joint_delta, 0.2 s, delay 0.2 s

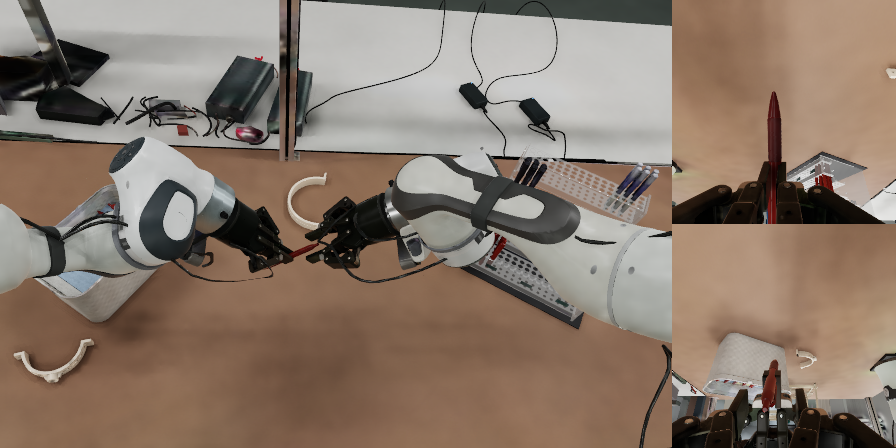R joints 11 11 24 -117 64 139 76, 490 -51 297, -2 76 -65, -100 -3 -1, 44. L joints -15 20 -30 -110 -40 149 -101, 493 -1 263, 2 -64 -77, 100 3 0, 9. Camera -10 -6 1097, 57 -9 -82, -3 -100 9

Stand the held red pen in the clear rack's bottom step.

R494500504499500498498500 L501494501494499500500491
